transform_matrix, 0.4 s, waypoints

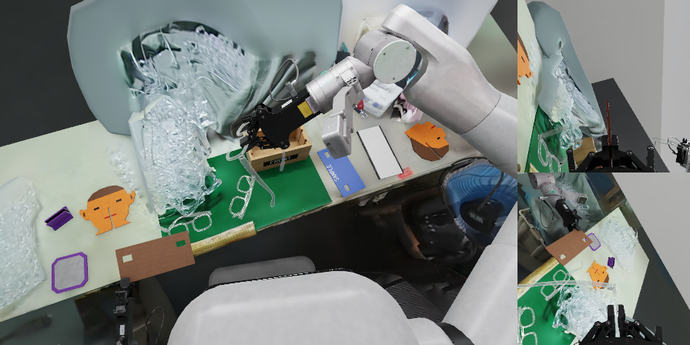R 355 5 395, -23 86 -45, 48 50 72, 4. L 173 325 135, 97 -9 21, -22 -15 96, 3. Camera 119 20 844, 37 -5 -93, -15 -99 0
right matrix: -0.846 0.480 -0.233 0.355 0.046 0.501 0.864 0.005 0.531 0.721 -0.445 0.395; gripper: 0.004
left matrix: 0.054 -0.218 0.975 0.173 0.985 -0.151 -0.088 0.325 0.166 0.964 0.206 0.135; gripper: 0.003

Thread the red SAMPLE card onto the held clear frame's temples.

right matrix: -0.840 0.492 -0.230 0.355 0.055 0.498 0.865 0.005 0.540 0.714 -0.445 0.395; gripper: 0.000
left matrix: 0.053 -0.224 0.973 0.178 0.984 -0.152 -0.089 0.303 0.168 0.963 0.213 0.149; gripper: 0.000
